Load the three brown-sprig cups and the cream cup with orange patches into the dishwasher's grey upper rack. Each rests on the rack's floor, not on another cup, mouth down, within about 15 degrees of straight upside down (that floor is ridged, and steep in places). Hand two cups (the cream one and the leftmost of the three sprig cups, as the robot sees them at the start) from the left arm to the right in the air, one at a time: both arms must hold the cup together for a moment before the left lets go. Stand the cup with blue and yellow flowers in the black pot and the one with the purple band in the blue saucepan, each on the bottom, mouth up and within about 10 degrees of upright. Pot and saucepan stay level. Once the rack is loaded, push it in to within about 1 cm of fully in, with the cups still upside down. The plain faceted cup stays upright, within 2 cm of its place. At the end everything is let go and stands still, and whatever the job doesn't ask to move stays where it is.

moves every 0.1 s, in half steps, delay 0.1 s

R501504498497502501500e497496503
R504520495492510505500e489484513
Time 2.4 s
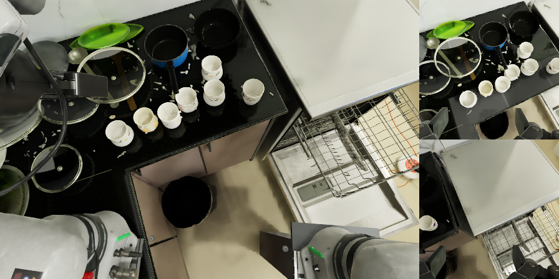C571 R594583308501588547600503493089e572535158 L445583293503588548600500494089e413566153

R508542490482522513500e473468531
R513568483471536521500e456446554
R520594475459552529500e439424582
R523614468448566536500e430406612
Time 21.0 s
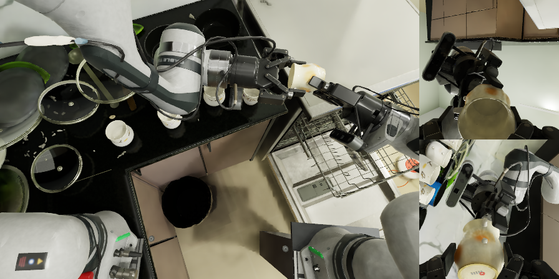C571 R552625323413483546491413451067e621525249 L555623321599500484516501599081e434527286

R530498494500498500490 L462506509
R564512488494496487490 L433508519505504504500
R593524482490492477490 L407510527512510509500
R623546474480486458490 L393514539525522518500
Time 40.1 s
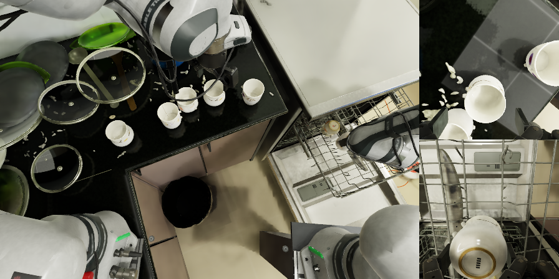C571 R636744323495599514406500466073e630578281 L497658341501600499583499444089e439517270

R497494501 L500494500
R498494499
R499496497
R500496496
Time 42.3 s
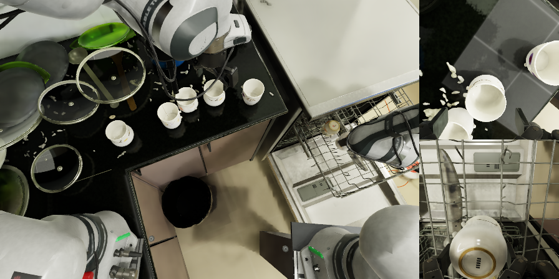C571 R635744324495599513406500465073e629578282 L497657341501600500583499444089e439517270

R500564534 L511560504502500501500
R499574536 L514568508
R500576528 L514570509
R502574522 L513566511
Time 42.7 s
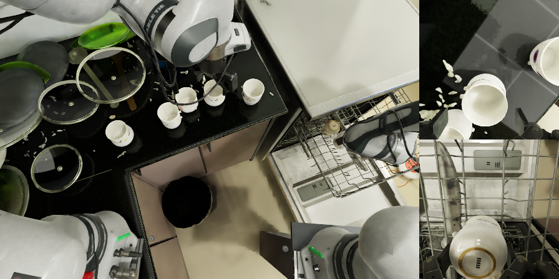C571 R634748326495599512406500465073e628582283 L497663340499600499583500444089e440519273

R504564517 L512554513
R505552515 L511542515
R504540512 L513528518
R504530512 L514520518
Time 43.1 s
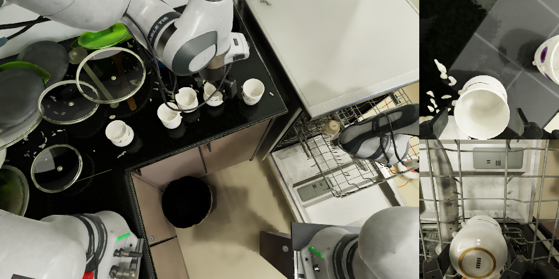C571 R634754327495599513406500465073e627588284 L496669339499600499583500444089e441521277

R502524507502500501517 L514512518503502497460
R501520503502500501517 L513508518503502499460
R498520499502500501517 L511508515503502499460
R498520495502500501510 L511506515503502499460
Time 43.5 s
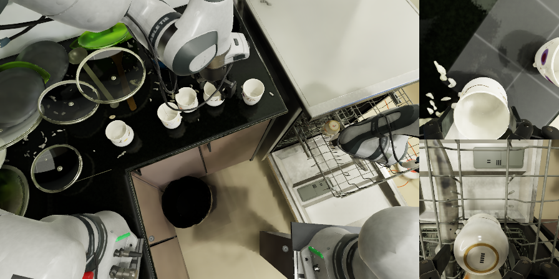C571 R635755327495599513406500465084e627589284 L497670340499600499583500444072e442522277

R498508493 L510506512503502499460
R498496493 L508504512503502499460
R501460487498500499500 L508502512503500499460
R503426482496500499500 L508500512503500499460
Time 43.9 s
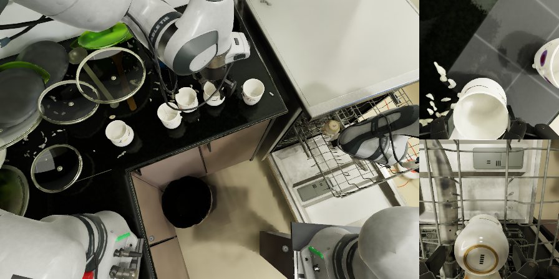C571 R635755327495599512406500465090e627588284 L497669340499600499583500444066e442522277

R510378467487500495500 L507494511
R516344453478502492500 L505486508
R518320436466502489500 L504458506
R515304427458502486500 L503432503
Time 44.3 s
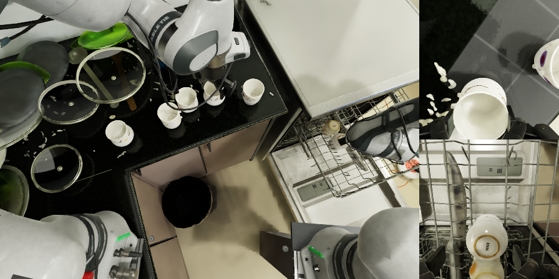C571 R638741324498600507406501465090e624574284 L497669340499600499583500444066e441521276

R512296423460502487500e387296481 L505394498499500497490
R512294423464502488500e387308459 L507366494498500495490
R509298424471500491500 L521364489489496483490
R511302425474498495500 L534372485483490472490
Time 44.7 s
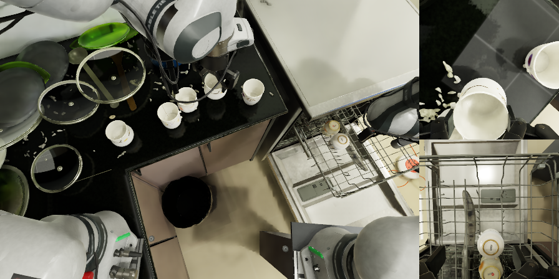C571 R642713315506599487406501467090e610547282 L499657340500600499584499446066e440517270

R501312434483498504500 L557404479471482457490
R491320443489498513500 L574430474463476445490
R457338467498498533500 L588452476458472437490
R428354486507500550500 L598462477455470434490
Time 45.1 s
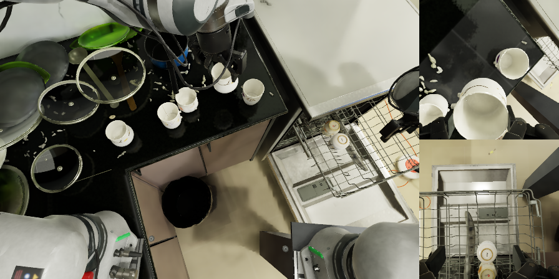C571 R642686307505597477405497468090e600526269 L506642335521597486588475459066e436512263

R398370509519502569500 L603464481455468432490
R382382524525502580500 L610466486454466429490
R375390532531504587500 L611466489455464427490
R374394540533504587500 L611464490455464427490
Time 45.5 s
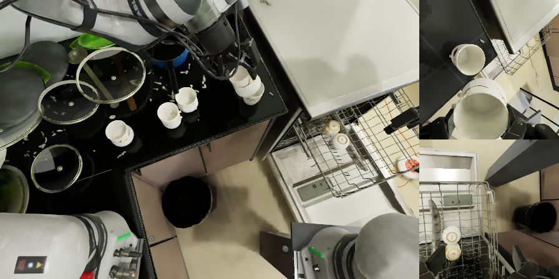C571 R625667306471594483410467472090e597515254 L520636329554579471579441485066e434513266

R375396547535506588500 L609464494455464427490
R380396553535506588500 L607462495455462427490
R381396554535508588500 L605464495457460428490
R385396555535508588500 L600466495456460430490
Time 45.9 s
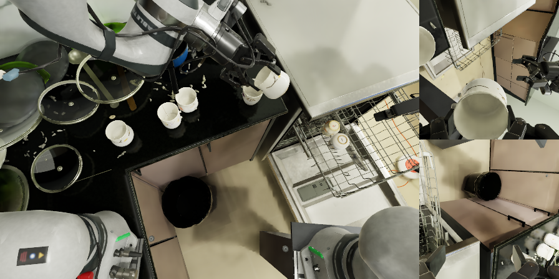C571 R603650309431573497432434469090e597513248 L536630324582547468554417516066e432517273

R387400556534510590500 L588470495458462435490
R389404556533510589500 L578474497462464441490
R403416553530512584500 L557482507473470453490
R415426549529512577500 L541490511481476465490
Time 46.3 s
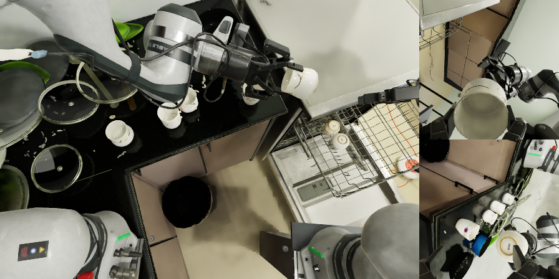C571 R584634313409540507460416462090e600514248 L548625321595517475526412540066e430523282

R441448542522510560500 L521496517489484479490
R462464533519508546500 L509498521496488488490
R488484525514508526500 L502500522501490492490
R505494521510506514500 L502500524502492494490
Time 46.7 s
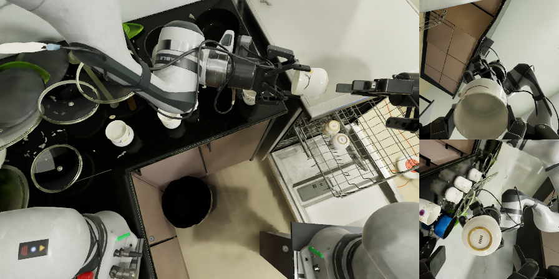C571 R569624317401505513489412454090e606519254 L553623319598502481511414550066e428528288

R516498519508506507500 L503500520504492495490
R519500518507506505500 L503502520503494497490
R520502520507506503500 L503504516503494497490
R518502520507506503500 L502504511
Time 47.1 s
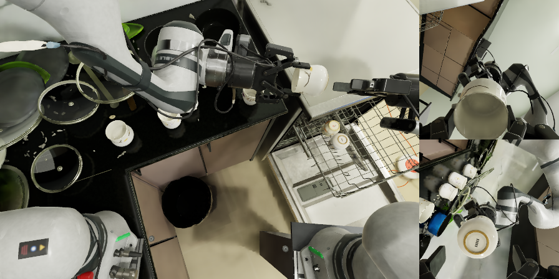C571 R568623318401501514492412453090e607520255 L553623321599501483509414550066e428528288

R517504517506504502500 L502504507
R514506514 L500504504
R507506509
R502506505
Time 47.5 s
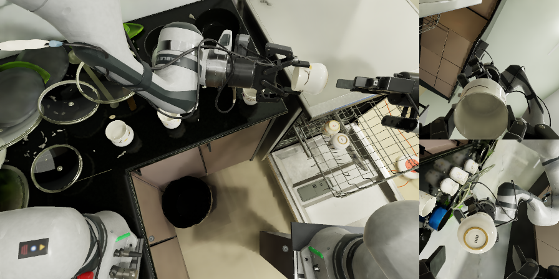C571 R570623320401500516492413451090e609520254 L553623322599500485507413549066e428529289

hold
hold
hold
hold
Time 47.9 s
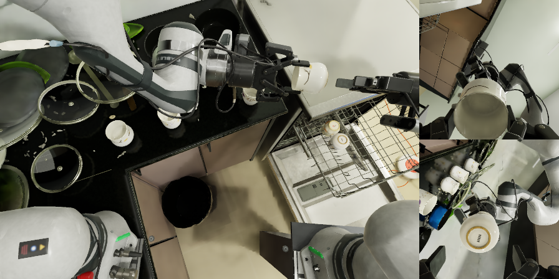C571 R570623320401499516492413451090e610522255 L553623322599500485507413549066e428529289

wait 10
R497500497
R498500495
R498502495
R498502495
hold
hold
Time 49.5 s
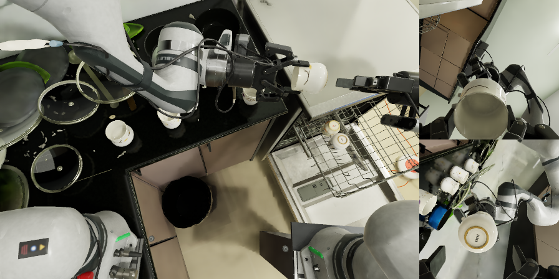C571 R570623320401500516492413451090e610521255 L553624322599500485507413549066e428529289

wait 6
R490504503
R481506506
R458512510
R441518514
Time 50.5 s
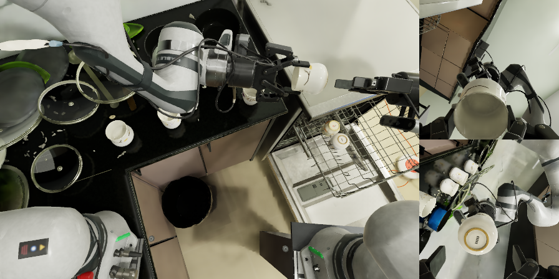C571 R569623319401500515493413451090e609521255 L553624322599500485508413549066e428529289

R431516519
R428512522
R435506520
R442502519
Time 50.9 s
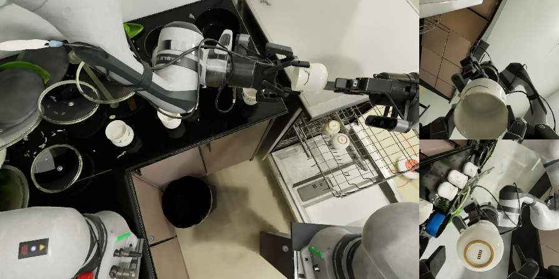C571 R560626320401500513493412453090e607521257 L553624322599500485508413549066e428529289

R457500518504504500500
R468498516504504500500
R479498516504506500500
R488498515504506500500
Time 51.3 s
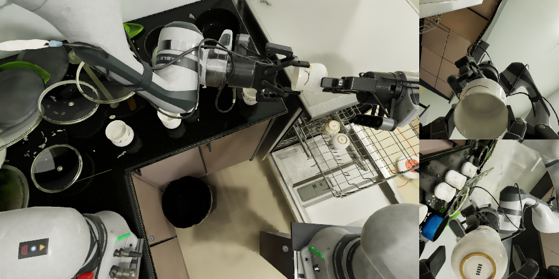C571 R554626321401500512494412453090e605520258 L553623322599500485508413549066e428529289

R493500512504506500460
R498500512504506500460
R498500512504506500460
R498498512504506501460
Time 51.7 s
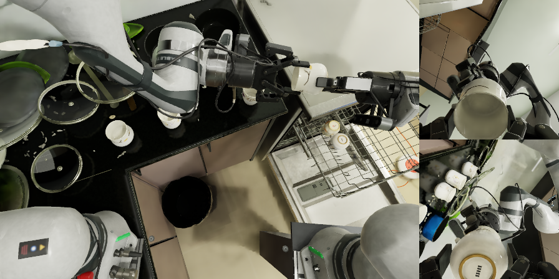C571 R553626321401501513493412453074e605520258 L553623322599500485508413549066e428529289

R499498513504506501460
R499498513504506501460
R500500511504506501460
R500500511504506501490
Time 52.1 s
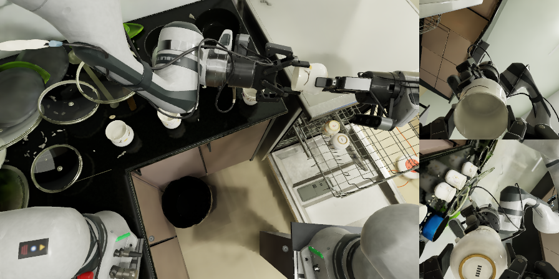C571 R553626321401501513493412453072e605520258 L553624322599500485508413549066e428529289

R500500511504506501490
R499498513504506501490
R500498511504506501490 L500500500500500500524
R500500511504506500490 L500500500500500500524
R500500511 L501500498498500499524
R500496504 L501500498498500499516
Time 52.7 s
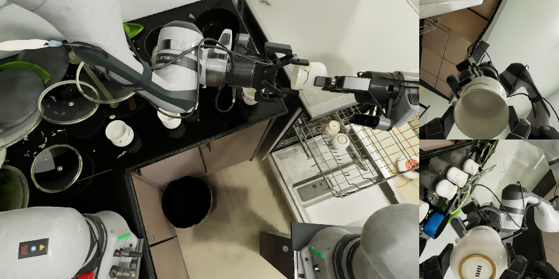C571 R553626322401501515492413452072e605520258 L553623322599500485508413549077e428529289

R514496497 L487500501500500500508
R531500492500498500490 L471500502
R566514484497496486490 L430502504502502505500
R599530475493494474490 L391504506502504511500
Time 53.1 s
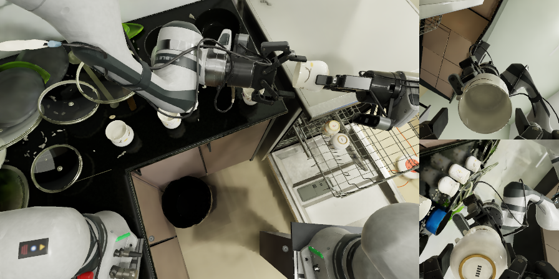C571 R555626323401501517490413451072e605520257 L552624322599501485509413549089e427528288

R637556466487492450490 L348508500505508526500
R662572463482492433490 L321510492509512538500
R671586460477490419490 L308512477514516552500
R671590460476490412490 L304514464516520564500
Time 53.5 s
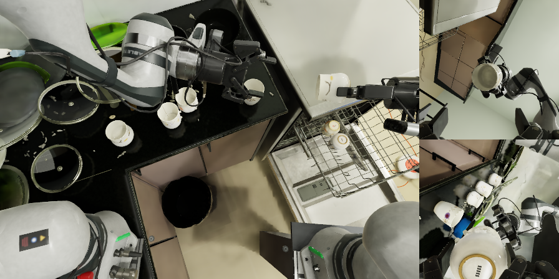C571 R574636319405525516470416455072e605518253 L532628324597514480522414546089e423522281

R667592459473490407490 L306514454519522569500
R665594460473490407490 L306516452519522574500
R663596459473490407490 L306520452519520574500
R660598456473490407490 L307524455519520574500
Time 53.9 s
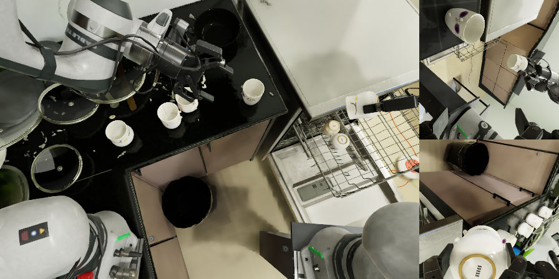C571 R597650314423563510439431461072e601514249 L506631321586543473551422535089e424512264

R659600453473492408490 L307528457521520574500
R659600453474492409490 L308532459521522574500
R650606458477494414490 L307532461522522572500
R643614466479494419490 L307532463522522572500
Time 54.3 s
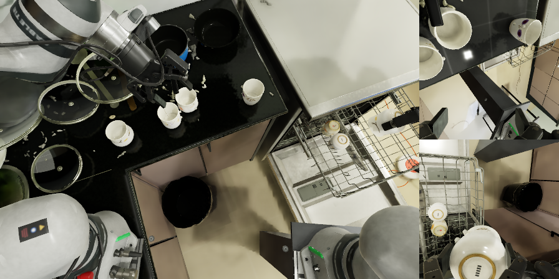C571 R625666307467594497412468466072e598514250 L474635315556577470583448519089e430506243

R610638480484494436490 L308534464521522570500
R583660491489494451490 L310536465521522570500e536504417
R545686504494496472490e562626647 L329548465518520560500e526504448
R525706512497496484490 L347562468515518551500
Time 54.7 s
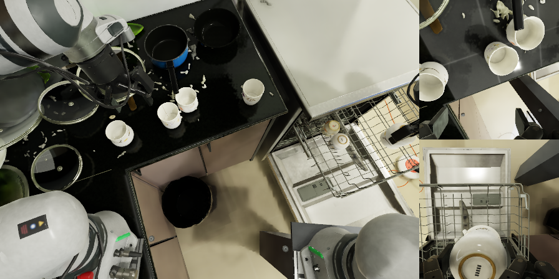C571 R640683303498600491406496467072e602521260 L445640310520594474598480506089e434506231

R516716519498496493490 L384576473509514533500
R514720525501496496490 L410588477503510520500
R512716526504496500490 L446580484501508509500
R510710523507496503490 L471570491497506501500
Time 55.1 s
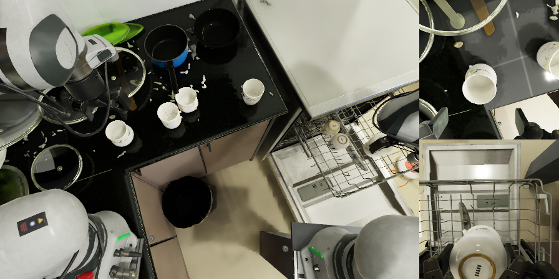C571 R641709304503600492406500467072e611540277 L426649307500598480600500501089e436506229

R513690518509496504490 L494550498496506499500
R517672513511496504490 L504534501497506497500
R515634510509494504490 L509522504497506497500
R514604509507492503490 L510516502497504497500
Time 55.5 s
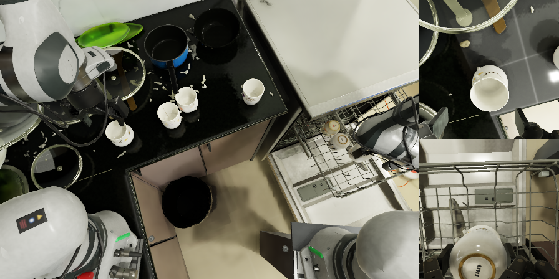C571 R641733305501600497405500468072e621562284 L422654306499598480600501500089e433506234

R512568509504490501490 L508514501496504499500
R509542510502490501490 L508512501496504499500
R505526508502490501490 L507512503
R502518507500490500490 L507508505
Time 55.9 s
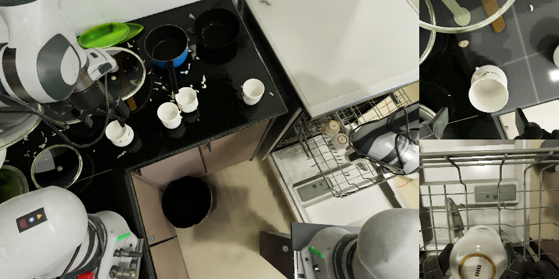C571 R642742305500600499405500469072e625571284 L423655305498598480600501499089e433506236

R501516503500490500490 L504504506
R501518498500490500490 L502502505
R501516496500492500490
R504514495
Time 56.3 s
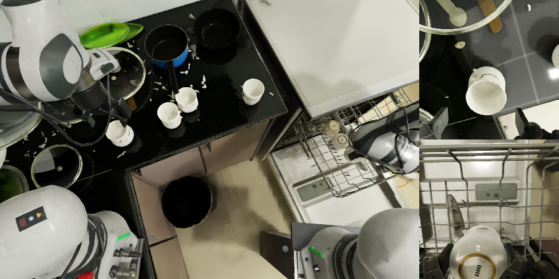C571 R642742307500600500406500467072e625572284 L424656306499598479600500498089e432506238

R506510496
R505504498
hold
hold
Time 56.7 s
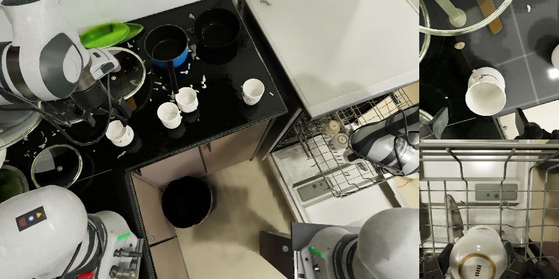C571 R642744306500600500406500465072e626574284 L424656306500598479600500498089e432506238

R500496500
hold
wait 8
L500500496
L500500496
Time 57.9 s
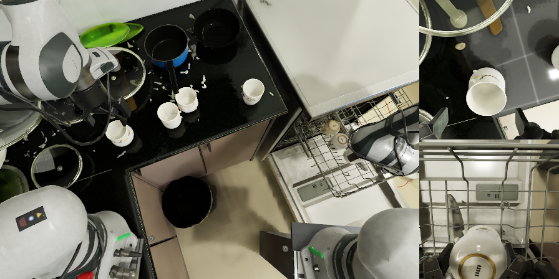C571 R642744306500600500407500464072e626574284 L424656307499598479600500498089e432506238

R501496498
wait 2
R497498497
R497498497
hold
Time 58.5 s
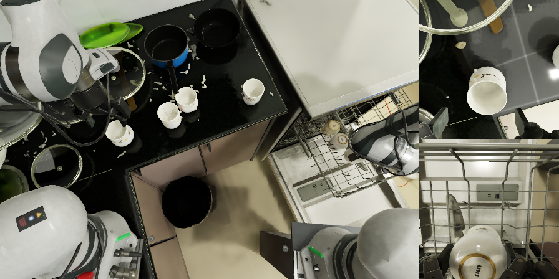C571 R642744306500600500406500465072e626574284 L423656306499598479600501498089e432506238

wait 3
R501510503 L502506501
R500518504 L504514501
R501540509 L506532502
R501560513 L509550505501500498500
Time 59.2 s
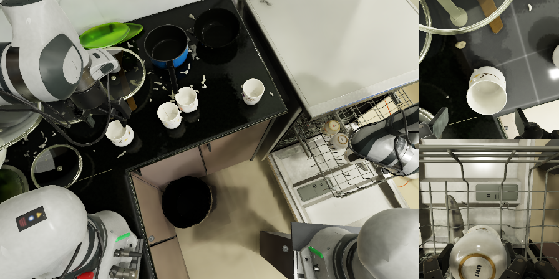C571 R642744306500600500406500465072e625574284 L423656306499598479600501498089e432506238

R503578516 L511564506
R504590517 L510572508500500494500
R505588515 L508572507500498494500
R504584512 L508570507500498494500
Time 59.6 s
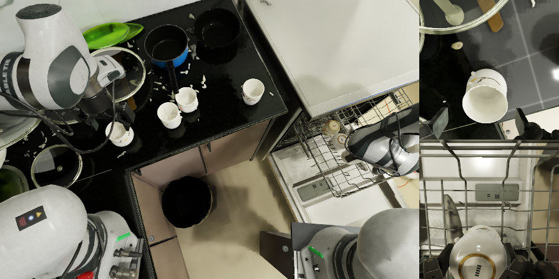C571 R642750306500600500406500465072e626579285 L424662305497598479600503497089e429506244

R504568512 L508558507500498494500
R504556512 L510546508500498494500
R504542512 L507532511500496494500
R502532511 L505522515500496494500
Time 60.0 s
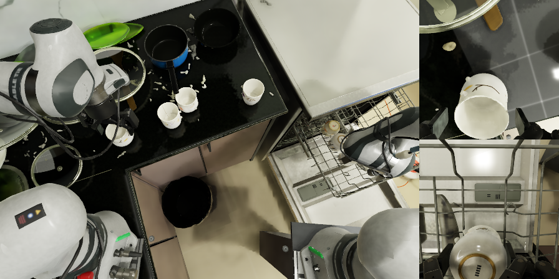C571 R642757307500600500406500465072e626586285 L424669304497598479600502497089e423508252

R500526506500500500517 L503512516502496494460
R498522499500500500517 L500508517502498494460
R497522497500500500517 L501506515502498494460
R497522492500500500510 L501504515502498494460
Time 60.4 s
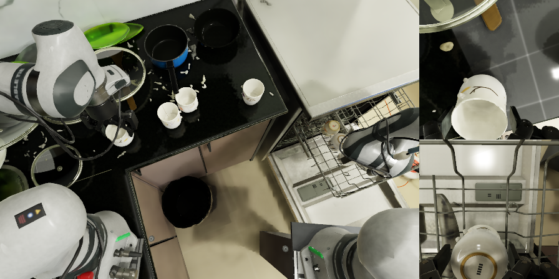C571 R643757307500600500407500465084e626588285 L425670305498598478600502497072e422508253

R497510492 L499502515502498494460
R496498494 L499500515502498494460
R498464495 L499498513502498494460
R497430497498502499500 L499496513502498494460
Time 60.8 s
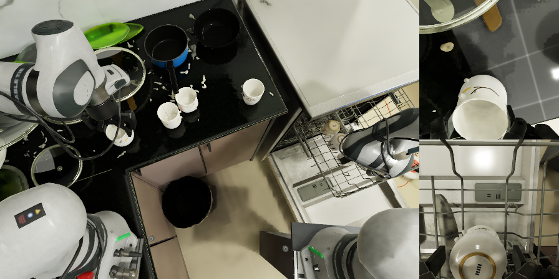C571 R642757307500600500406500465089e626586285 L425670305498598478600501498066e422508253

R498382499494502498500 L500488511
R498346499492502499500 L499480508
R495320496488502498500 L498452506
R491304490483502500500 L497424501
